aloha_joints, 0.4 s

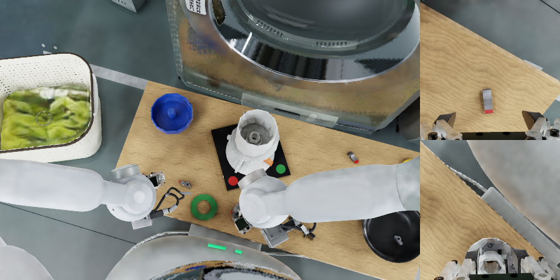R joints 26 74 -104 107 -47 22 -44, 273 -39 181, -1 0 -100, -69 72 1, 37. L joints 7 -31 78 -116 57 23 64, 307 263 173, 30 17 -94, -49 87 0, 80. Camera 105 22 1264, 31 8 -95, 26 -97 0
[0.127, -0.535, 1.364, -2.031, 1.000, 0.406, 1.121, 0.83, 0.447, 1.294, -1.822, 1.867, -0.815, 0.385, -0.775, 0.39]

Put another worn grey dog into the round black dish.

[0.127, -0.535, 1.364, -2.031, 1.000, 0.406, 1.121, 0.84, 0.398, 1.275, -1.800, 1.842, -0.851, 0.401, -0.789, 0.39]
